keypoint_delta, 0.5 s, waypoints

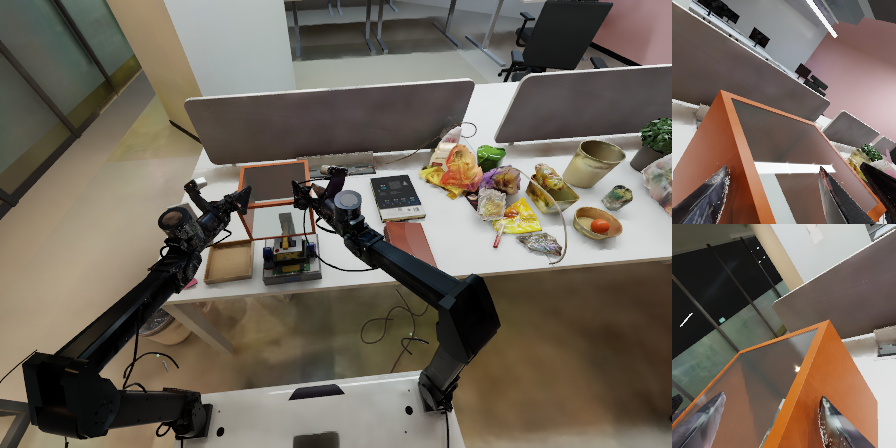R -99 483 540, -61 -3 79, 63 59 51, 63. L -263 479 517, 43 -4 90, 72 -58 -37, 64. Camera 831, -3 77 64, 100 3 0

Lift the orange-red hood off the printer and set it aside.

R479485554485494471466485484 L506490562520491476537483492
